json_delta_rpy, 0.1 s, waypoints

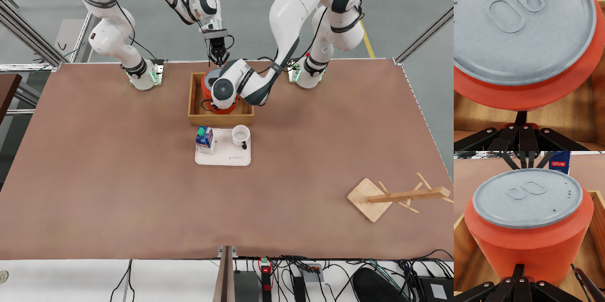R 45 -24 146, 77 9 -63, 11 -99 -1, 0. L 276 -7 140, -44 -1 -90, -8 100 3, 0. Camera 815 23 937, -33 -1 -94, 0 100 -2

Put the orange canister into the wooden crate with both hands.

{"right": {"position": {"x": 28.9, "y": -6.9, "z": 8.3}, "rotation": {"roll": -0.4, "pitch": -3.0, "yaw": -1.0}}, "left": {"position": {"x": -28.4, "y": -6.6, "z": 8.8}, "rotation": {"roll": -1.0, "pitch": 4.3, "yaw": -0.1}}}
